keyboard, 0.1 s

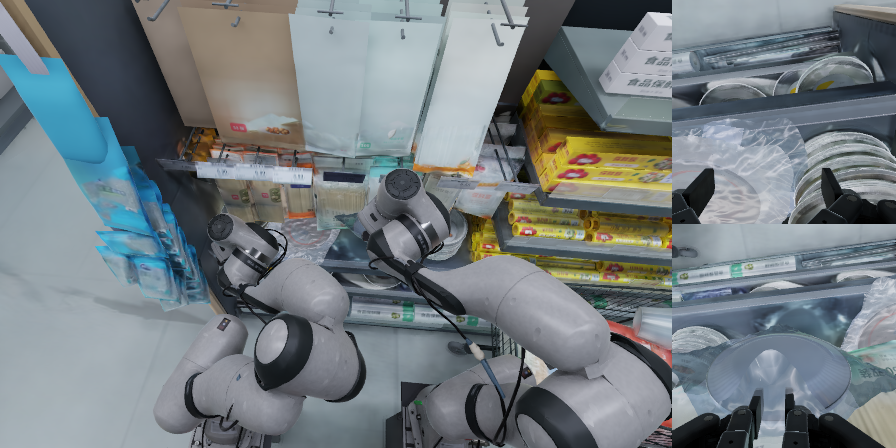R 169 849 567, 7 93 35, -98 0 19, 22. L -233 1046 593, 8 93 37, -98 0 22, 89. Camera 1196, 2 83 55, 100 -3 0

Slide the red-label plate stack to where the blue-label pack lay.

R> a6 f8 w2 x21 L> s1
